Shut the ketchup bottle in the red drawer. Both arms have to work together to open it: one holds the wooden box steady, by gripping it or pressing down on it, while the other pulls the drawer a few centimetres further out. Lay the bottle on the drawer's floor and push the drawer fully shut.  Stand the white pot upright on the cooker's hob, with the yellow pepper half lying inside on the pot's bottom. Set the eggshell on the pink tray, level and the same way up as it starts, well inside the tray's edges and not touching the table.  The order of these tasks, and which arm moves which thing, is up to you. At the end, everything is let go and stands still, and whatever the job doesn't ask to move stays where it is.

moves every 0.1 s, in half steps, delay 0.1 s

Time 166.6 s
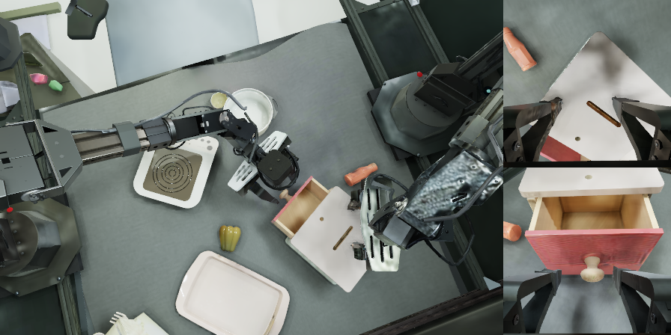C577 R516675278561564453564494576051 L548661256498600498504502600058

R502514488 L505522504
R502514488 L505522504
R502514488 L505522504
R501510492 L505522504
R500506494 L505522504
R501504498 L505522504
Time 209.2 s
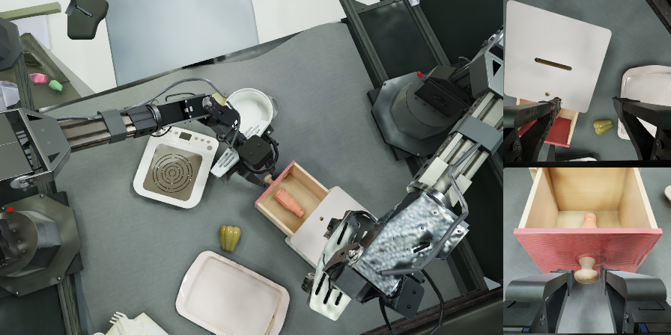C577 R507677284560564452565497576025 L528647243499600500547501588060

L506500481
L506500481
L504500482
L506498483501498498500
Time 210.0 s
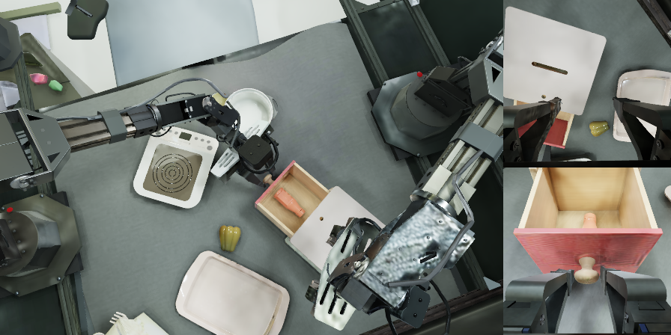C577 R507677284560564452565497576025 L529646240499600500545501589060

L506500481
L506498483
L505500487
L503502491
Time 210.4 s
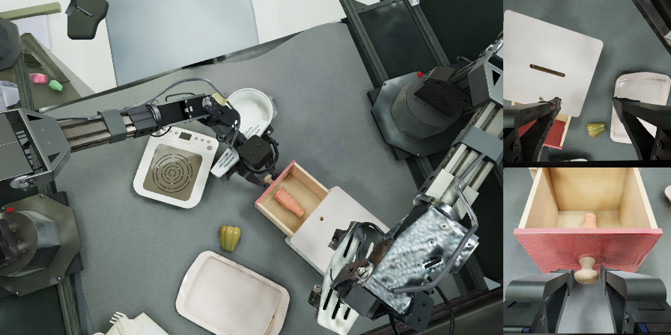C577 R507677284560564452565497576025 L529646239499600499544501590060

L503502491
L503504491
L503502491
L501500492
L501502490
L501502490
L503502491
L503502491
L503502491
L503502491
L501502492
L503502492
L503502492
L502500494
L502500494
L500500494
L500500494
L502502494
L502502494
L499502496
L502502494
L502502494
L502502494
R518500483 L502502494
R538502464 L502502494
R556502447 L499500496
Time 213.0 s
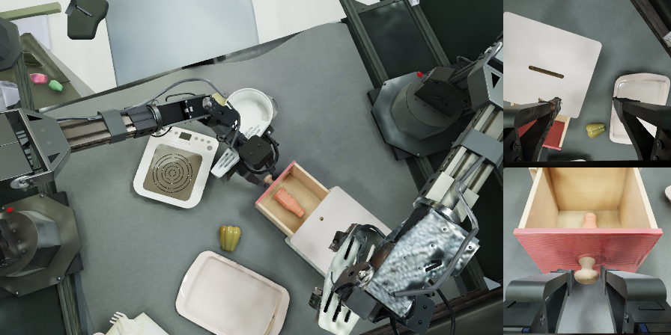C577 R509677283560564452565497576025 L530646238499600499544501590060

R567500441
R548500457
R541500461
R539500467
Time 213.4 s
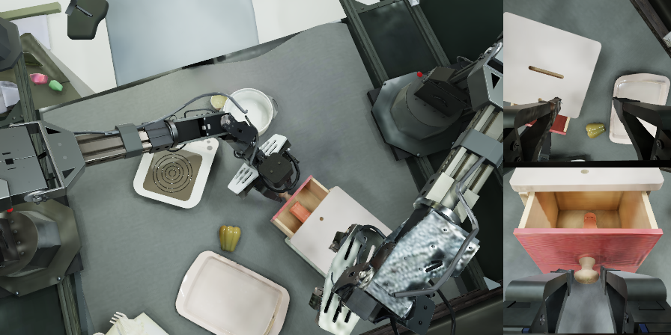C577 R516677276560564452565497576025 L530646238499600499544501590060

R542500464
R534500469
R528500474
R525500477
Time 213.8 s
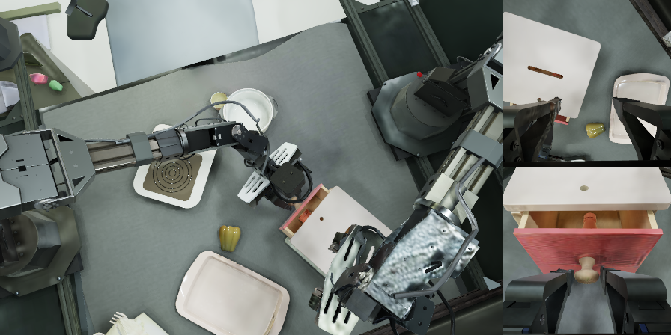C577 R522677271560564452565497576025 L530646238499600499544501590060

R522500478
R522500480
R522500480
R519500481
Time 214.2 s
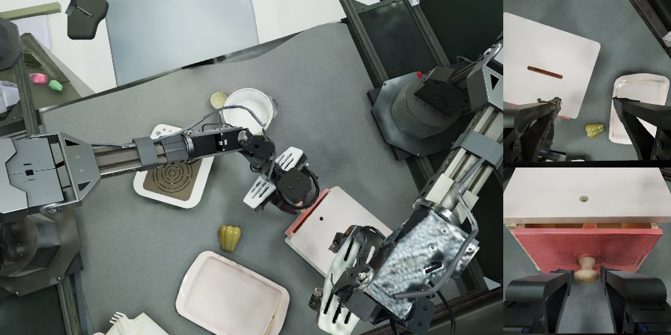C577 R525677269560564452565497576025 L530646238499600499544501590060

R518498483
R515500486
R510500489
R507500492
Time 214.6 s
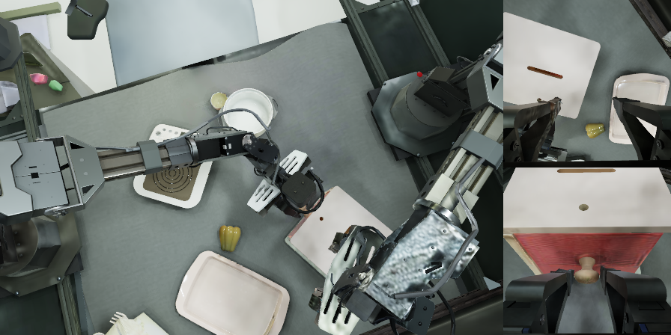C577 R526677268560564452565497576025 L530646238499600499544501590060

R509498492
R509498492
R509498492
R507500492
R507500492
R506500494
R506500494
R504500495
R504500495
R504500495
R506498496
R504500495
R504500495
R504500495
R504500495
R504500495501500498520
R504500495500500500520
R504500495500500500517
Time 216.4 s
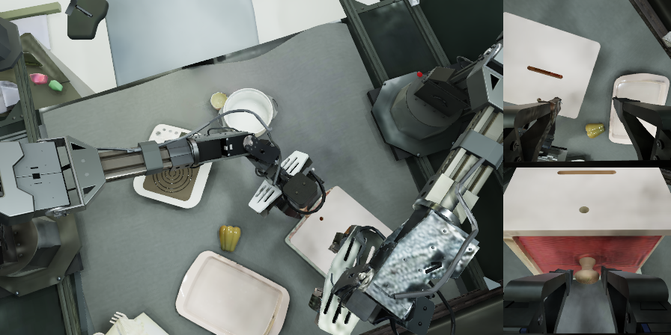C577 R527677268560564452564496577041 L530646238499600499544501590060

R502500494
R502500494
R502500494
R502500494
R497496497
R493490502
R487482508
R480474514
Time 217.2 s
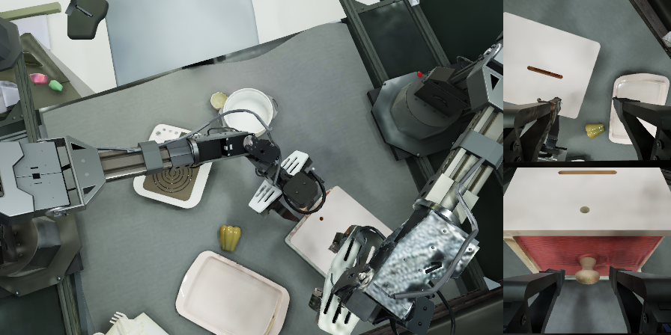C577 R526677267559564452565497576044 L530646238499600499544501590060

R471464524503494510500
R466462533504488518500
R466464533505484527500
R469470529508482532500
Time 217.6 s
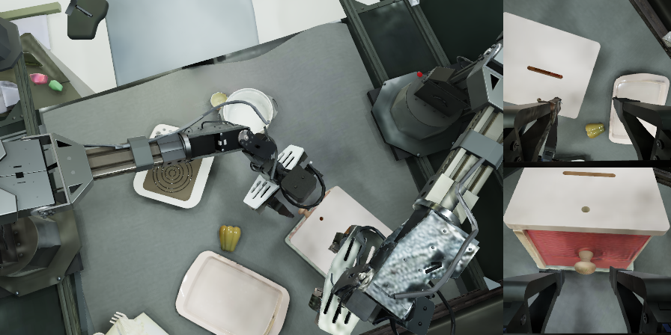C577 R521673270555571456560504580044 L530646238499600499544501590060

R478468528510480533500
R481466523510480531500
R485466520513480530496
R485468514513480530500
